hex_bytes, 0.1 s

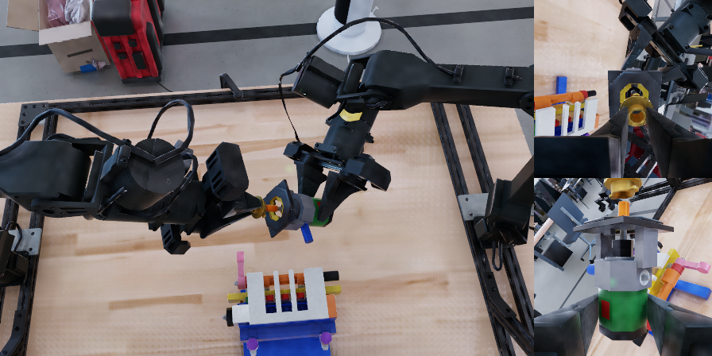R 62 650 263, -42 34 -84, -57 63 53, 40. L -29 586 241, 80 58 16, 55 -81 21, 15. Camera 904, -1 90 44, 100 1 0

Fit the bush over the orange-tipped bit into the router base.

800800800800800800FFF8037FC80E800800800FFF
